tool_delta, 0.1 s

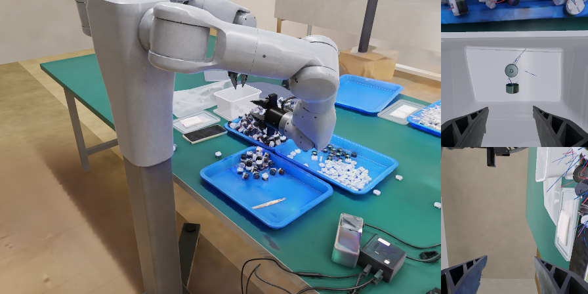R 108 495 1093, -64 3 77, 2 100 -2, 38. L 73 534 1398, 0 100 -1, -77 -1 -64, 37. Camera 651, 0 51 86, 100 0 0

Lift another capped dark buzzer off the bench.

R500496503503501500501 L499500496500500500501
